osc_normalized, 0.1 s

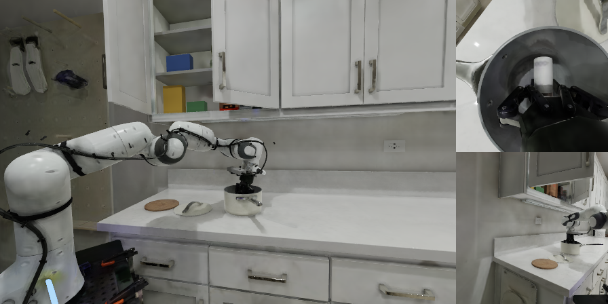R 726 52 37, -29 8 -96, 17 98 3, 46. Camera 94 -683 356, 60 80 -5, 80 -60 -2

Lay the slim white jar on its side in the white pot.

[0.000, 0.000, 0.000, 0.001, 0.000, 0.004, 0.86]
